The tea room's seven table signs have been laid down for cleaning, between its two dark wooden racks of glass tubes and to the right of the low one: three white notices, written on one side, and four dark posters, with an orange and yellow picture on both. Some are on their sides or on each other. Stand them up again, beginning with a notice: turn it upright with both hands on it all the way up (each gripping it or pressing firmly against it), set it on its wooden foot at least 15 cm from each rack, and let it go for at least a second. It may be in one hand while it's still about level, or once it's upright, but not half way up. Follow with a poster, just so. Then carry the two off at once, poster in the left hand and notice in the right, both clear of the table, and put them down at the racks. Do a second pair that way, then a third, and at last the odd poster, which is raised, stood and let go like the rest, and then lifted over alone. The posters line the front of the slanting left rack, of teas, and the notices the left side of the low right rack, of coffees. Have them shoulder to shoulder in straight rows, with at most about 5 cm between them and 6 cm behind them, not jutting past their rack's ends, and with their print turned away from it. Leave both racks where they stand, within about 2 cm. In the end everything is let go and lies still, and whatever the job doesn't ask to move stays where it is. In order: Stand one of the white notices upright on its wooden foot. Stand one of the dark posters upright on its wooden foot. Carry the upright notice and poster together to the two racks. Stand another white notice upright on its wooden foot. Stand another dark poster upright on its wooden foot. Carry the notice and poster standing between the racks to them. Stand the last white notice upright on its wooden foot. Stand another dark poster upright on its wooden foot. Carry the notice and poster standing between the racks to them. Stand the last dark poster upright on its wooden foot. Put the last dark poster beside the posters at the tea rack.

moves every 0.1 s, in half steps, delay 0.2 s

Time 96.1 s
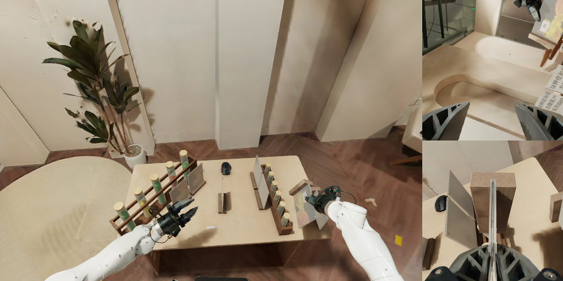C545 R613739386482566573592538489006e630695261 L485724371583479551532594487044e391702281

R363480506507508534495
R361472505508508532495
R363466506508508532495
R361462505510506533495
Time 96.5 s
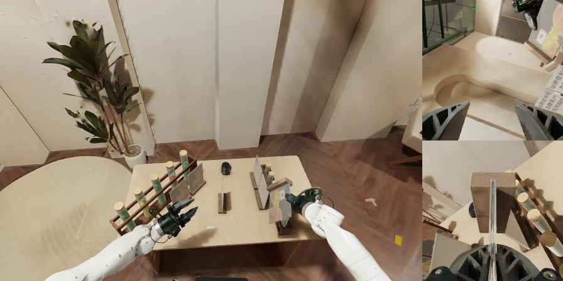C545 R587737388473557577578560483006e630699263 L485724371583479551532594487044e391702281

R363462506510508533495
R363462506510508533495
R361462505512506532495
R361464504512508532495 L517508482500500500495
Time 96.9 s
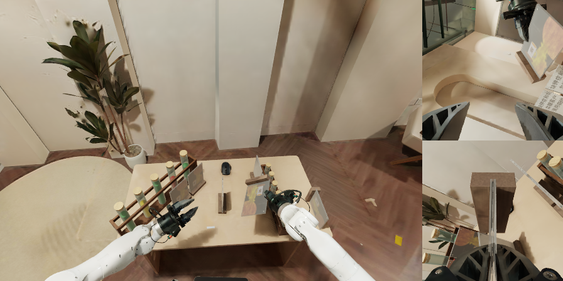C545 R560731389467546583561577481006e627713274 L485724371583479551532594487044e391702281

R362464502512508534495 L533518465500500500495
R377468500511504531495 L543528453
R394474500508504526495 L543530453
R441484499504502512495 L527518471
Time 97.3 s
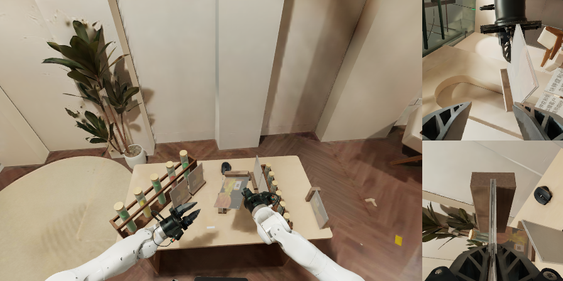C545 R534724391465531589540590484006e617730289 L489725367583479551531594488040e391702281

R477492499 L510510489
R501494503e496508499 L500504500
R502496501e496508499
R502496501
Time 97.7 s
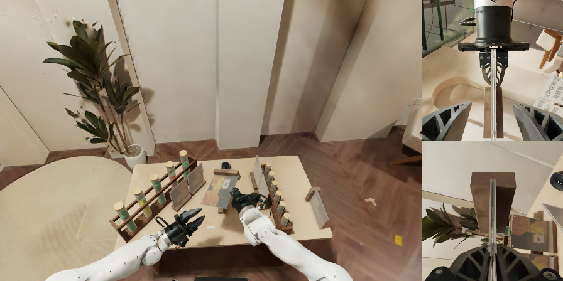C545 R524722391464526590533594486006e610736296 L494728363584479551532594487039e391703282

R502494501
R502494501
R500496500
hold
